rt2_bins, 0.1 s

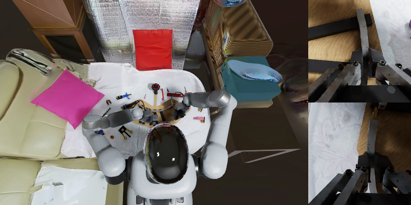R 453 -161 71, -16 25 -95, 91 41 -5, 12. L 427 -3 58, 1 -57 -82, -100 -3 1, 13. Camera -80 34 1396, 47 -1 -88, -2 -100 -1

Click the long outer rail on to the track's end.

0 129 128 127 128 128 128 255 128 128 128 128 128 128 255
